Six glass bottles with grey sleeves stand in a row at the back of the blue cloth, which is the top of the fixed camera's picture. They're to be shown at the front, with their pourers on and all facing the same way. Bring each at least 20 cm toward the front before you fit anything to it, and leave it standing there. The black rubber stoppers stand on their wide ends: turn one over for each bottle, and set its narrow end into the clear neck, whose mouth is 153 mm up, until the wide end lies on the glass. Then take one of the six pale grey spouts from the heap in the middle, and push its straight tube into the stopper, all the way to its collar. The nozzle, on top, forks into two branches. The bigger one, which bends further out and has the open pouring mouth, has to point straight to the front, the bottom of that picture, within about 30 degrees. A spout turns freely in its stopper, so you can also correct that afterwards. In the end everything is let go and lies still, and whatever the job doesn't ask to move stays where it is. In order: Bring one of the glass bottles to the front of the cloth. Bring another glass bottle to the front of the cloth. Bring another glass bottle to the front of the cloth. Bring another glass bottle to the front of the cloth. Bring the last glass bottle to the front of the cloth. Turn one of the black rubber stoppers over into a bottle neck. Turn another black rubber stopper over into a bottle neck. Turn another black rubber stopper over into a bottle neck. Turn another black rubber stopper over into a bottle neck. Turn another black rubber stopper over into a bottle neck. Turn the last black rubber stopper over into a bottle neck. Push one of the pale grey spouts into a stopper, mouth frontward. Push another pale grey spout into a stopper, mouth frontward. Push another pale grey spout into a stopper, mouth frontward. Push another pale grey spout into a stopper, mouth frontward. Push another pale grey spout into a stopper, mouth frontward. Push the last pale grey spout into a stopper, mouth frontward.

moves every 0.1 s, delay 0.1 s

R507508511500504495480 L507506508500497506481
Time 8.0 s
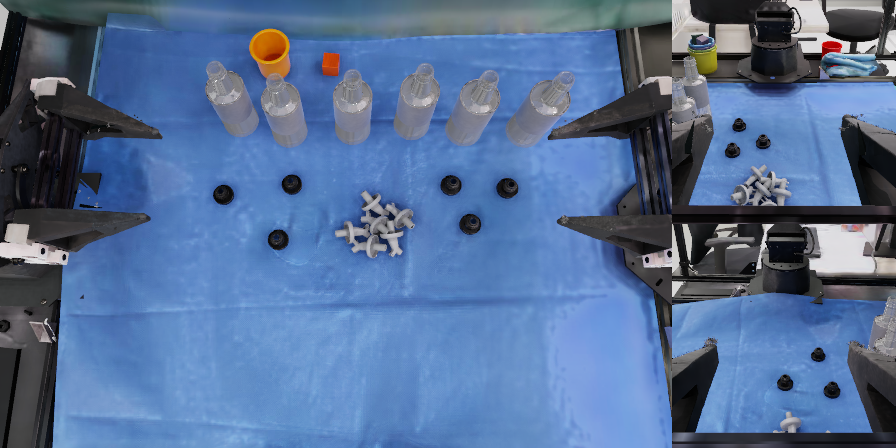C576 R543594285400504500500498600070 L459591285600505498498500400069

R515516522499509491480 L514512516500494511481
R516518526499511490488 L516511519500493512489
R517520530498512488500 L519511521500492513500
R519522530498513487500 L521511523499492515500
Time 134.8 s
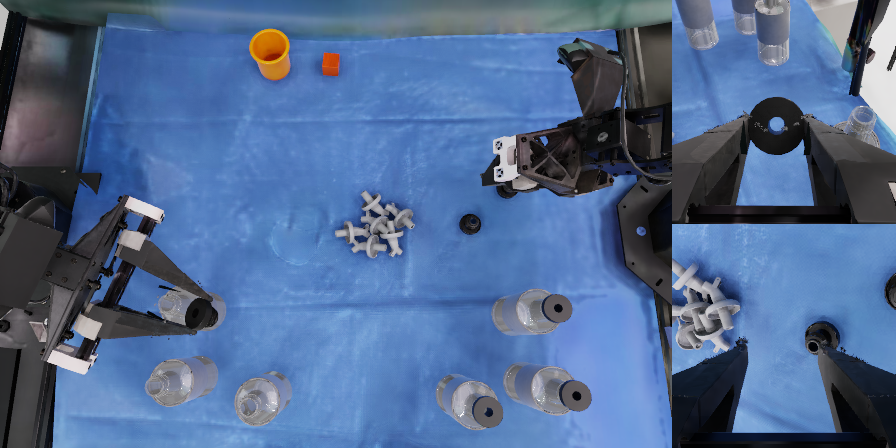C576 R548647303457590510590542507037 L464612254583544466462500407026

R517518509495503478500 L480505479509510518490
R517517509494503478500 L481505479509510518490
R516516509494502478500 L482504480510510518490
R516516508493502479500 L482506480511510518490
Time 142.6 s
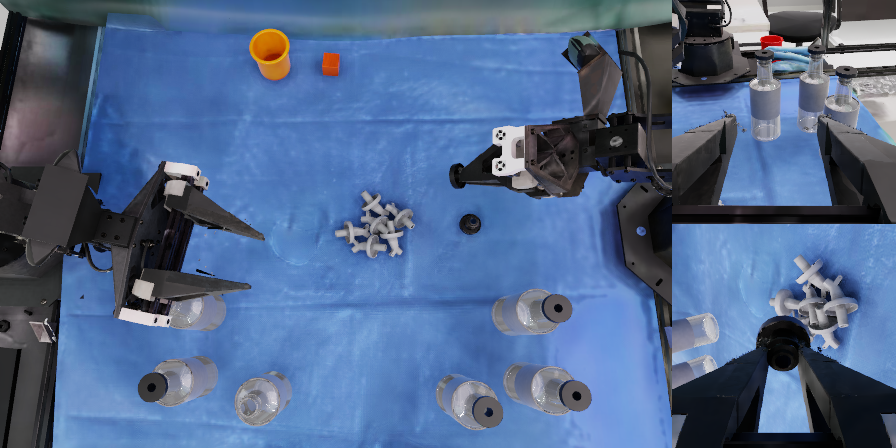C576 R531630299421560511561579509013 L481608271599496484484499401042

R468470488499497523490 L530485528497491477500
R468469487499496523490 L529486528497492476500
R467467487498496524490 L528487528498492476500
R468466487497496523490 L525489525498493476500
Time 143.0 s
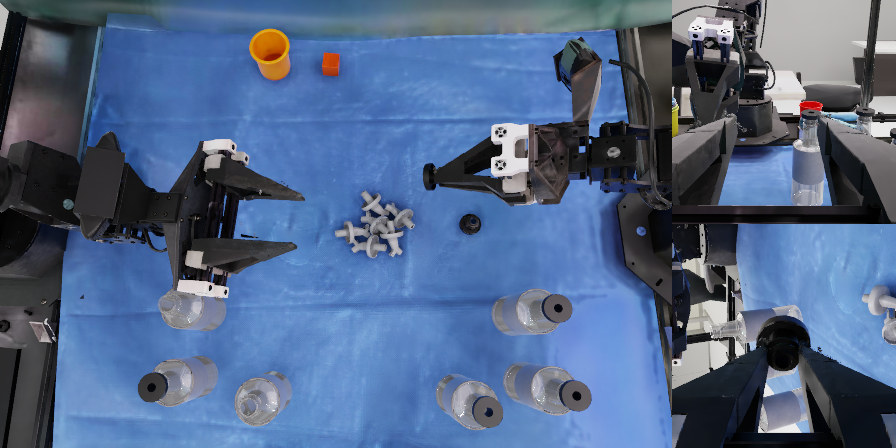C576 R521621295408538507538592506013 L491606281596472494493499400042

R469466488497496522490 L520490521499494478500
R475471490498497517490 L514491516500496483500
R478475491499497515490 L509491511500497488500
R481478492499497513490 L506491507500498491500
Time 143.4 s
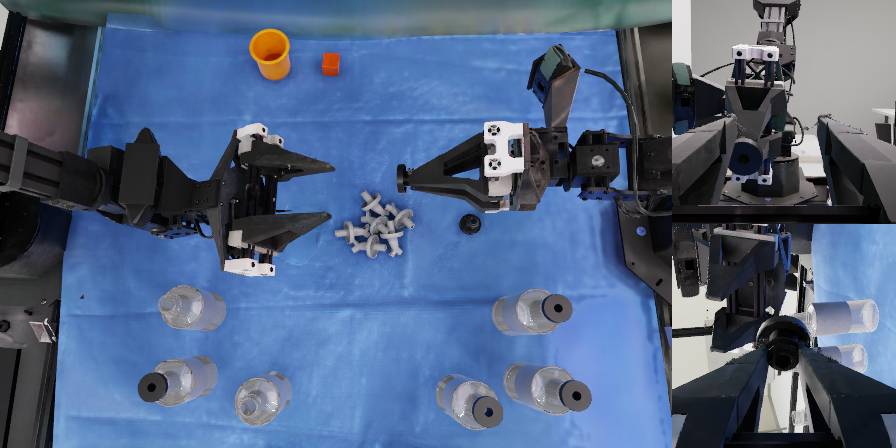C576 R513614292402518503518598503013 L497605287589454499498498400042

R483478493499497512490 L504492505500499493500
R485480494499498511490 L503493505500499494500
R487482494499498509490 L502493505500499494500
R489484494500498507490 L501493504500499495500
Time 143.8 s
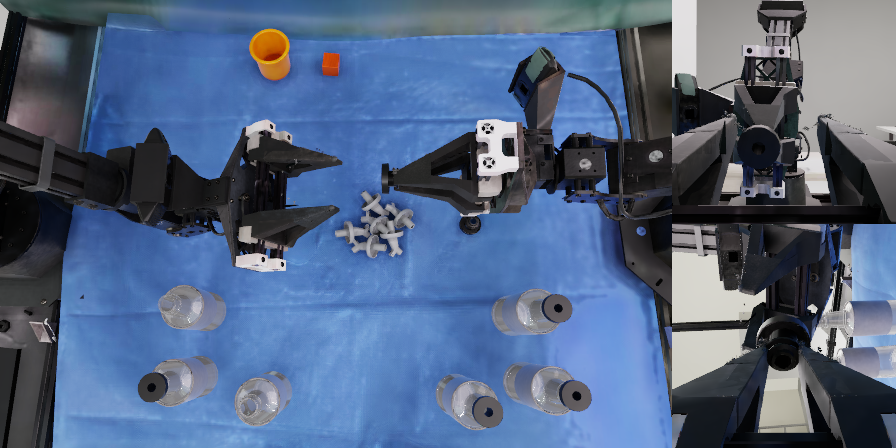C576 R510610291400510502510600502013 L498605287587450500499499400042

R490485495500498507490 L501492503500499496500
R490485495500498507490 L501492503500499497500
R490485495499498507490 L500492502
R490484495499498507490 L500493503
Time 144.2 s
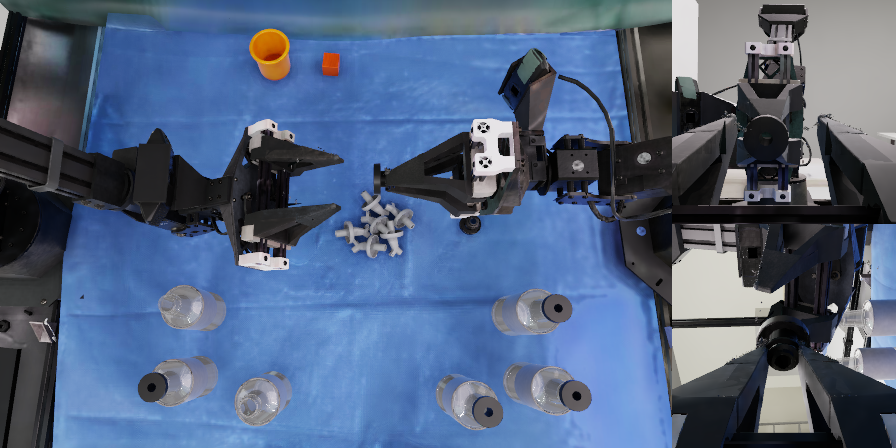C576 R508609290400505500505600500013 L498605288586449500499499400042

R493486495500499506490 L500493503
R495489496501499505490 L500493502
R495490497501499504490 L500495501
R496491497501499503490 L500495500
